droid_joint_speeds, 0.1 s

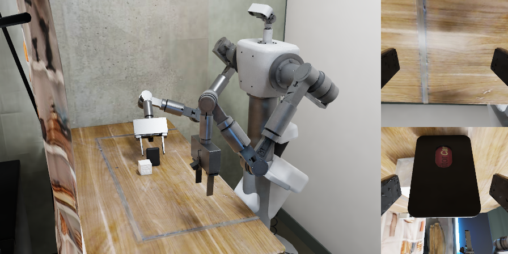R joints 134 -100 -72 -69 26 107 100, 536 -97 73, 10 70 -71, -99 15 1, 94. L joints -126 -84 107 -111 -24 141 -31, 485 431 147, 2 -1 -100, 3 -100 1, 94. Camera 998 1672 867, -33 -88 -34, -94 35 0

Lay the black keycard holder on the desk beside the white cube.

[-0.07, -0.03, -0.01, -0.10, 0.00, 0.01, 0.02, 0.00, 0.00, 0.00, 0.00, 0.00, 0.00, 0.00, 0.00, 0.00]
